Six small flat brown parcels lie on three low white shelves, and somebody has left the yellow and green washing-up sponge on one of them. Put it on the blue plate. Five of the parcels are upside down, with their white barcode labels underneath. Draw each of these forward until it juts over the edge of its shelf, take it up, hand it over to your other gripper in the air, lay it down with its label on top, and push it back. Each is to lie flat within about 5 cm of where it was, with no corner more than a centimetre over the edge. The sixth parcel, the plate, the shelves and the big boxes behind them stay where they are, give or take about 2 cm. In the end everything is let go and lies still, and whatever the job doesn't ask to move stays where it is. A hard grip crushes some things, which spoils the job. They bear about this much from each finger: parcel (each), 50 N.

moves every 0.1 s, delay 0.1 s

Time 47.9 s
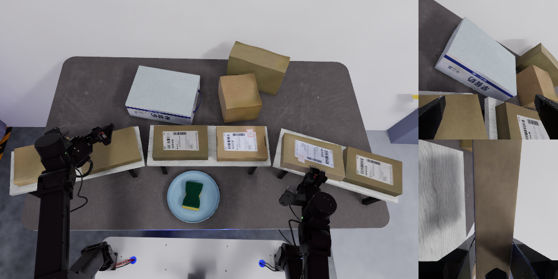C565 R594707323525526593507403525029 L422698351534542584578438499091

R504495501505502499490 L425527493486491526500
R501493501504501499490 L426527487485493525500
R500493501 L429527480482495523500
R501493501 L431527475480496522500
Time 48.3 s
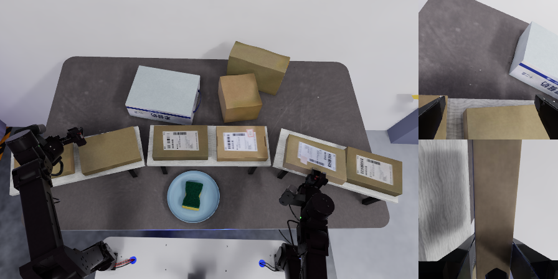C565 R596709323530525592507403524029 L392705349507560579593468516091

R500493501 L439525470480498518500
R500493501 L446524468481499515500
R500495501 L467518476486500508500
R500496501 L484512485491500503500
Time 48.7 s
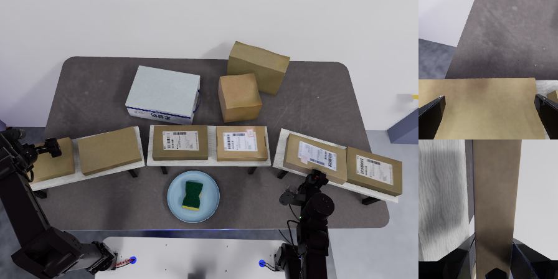C565 R596708323530524592507403523029 L369712340488575565597495524091

R500498500 L496507492495501500500
L499506495497500499500
L501507496497499498500
L501507497497499498500
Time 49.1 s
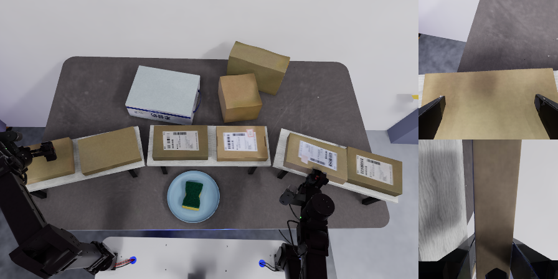C565 R596708323530523593506403522029 L366713338486577562597499523091

L501507497497499498500
L502506497498499498500
L502504497
L501503498
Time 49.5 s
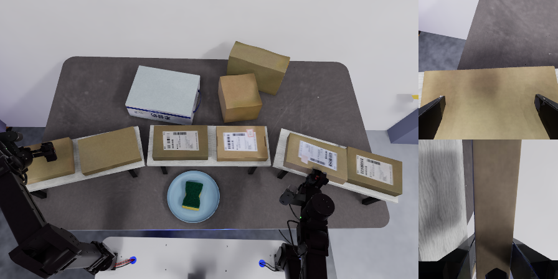C565 R596708323530523593506403522029 L366714338486578561597499523091

L501502499
hold
hold
R500505500 L498500506
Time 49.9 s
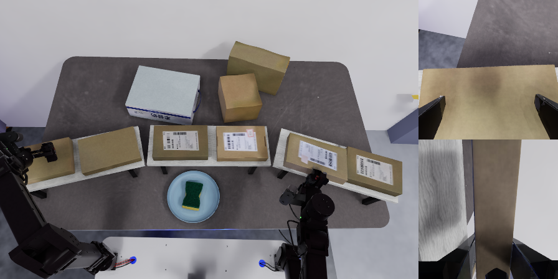C565 R596708323530523593506403522029 L366714337487578561597499523091

R500511501 L495499514
R499522501 L491500529
R498530501 L488500539
R498528501 L488508543
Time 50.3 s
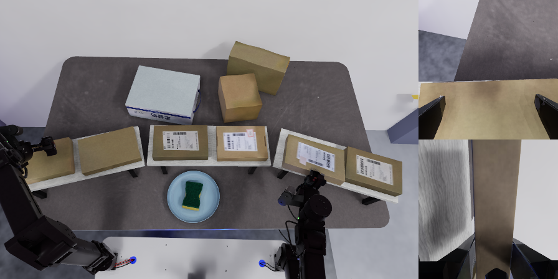C565 R596713323530522593506403522029 L364715345487579560597498523091

R499522501 L488515541
R499512500 L492525530
R499508500 L494530520
R500508500500499499540 L497522509
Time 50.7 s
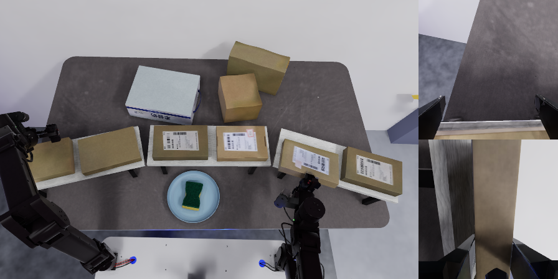C565 R595721324530523593506403522029 L362722358487579560597498523091

R500510500500499499540 L498514502
R499514500499499499540 L500504493
R498518500498499500533 L502499486
R498514497496499501519 L504499477
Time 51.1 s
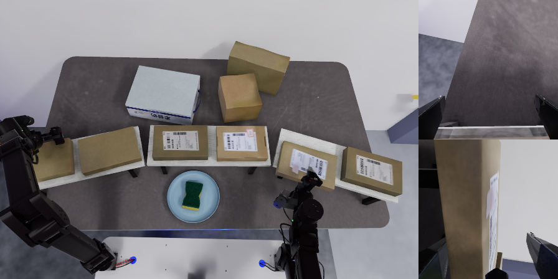C565 R596723324530521593506402520079 L362727357487578561597498524091

R497510494494500502507 L506500472
R495508487488499504500 L507501470
R494508482483500505500 L507502469
R494509479481500506500 L507503469
